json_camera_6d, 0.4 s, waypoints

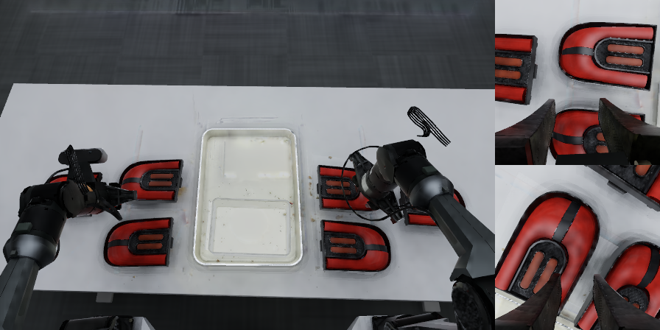R 266 68 788, 6 35 93, 47 82 -34, 32. L -298 69 756, -1 7 100, 100 -6 1, 43. Camera 856, -2 -43 -90
{"right": {"position": [0.266, 0.068, 0.788], "rotation": [0.882, -0.457, 0.115, 0.467, 0.816, -0.341], "gripper": 0.032}, "left": {"position": [-0.298, 0.069, 0.756], "rotation": [-0.066, -0.995, 0.070, 0.998, -0.065, 0.013], "gripper": 0.043}}

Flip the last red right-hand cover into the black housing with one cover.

{"right": {"position": [0.287, 0.066, 0.776], "rotation": [0.674, -0.720, 0.167, 0.738, 0.642, -0.208], "gripper": 0.032}, "left": {"position": [-0.298, 0.069, 0.756], "rotation": [-0.066, -0.995, 0.071, 0.998, -0.065, 0.013], "gripper": 0.044}}
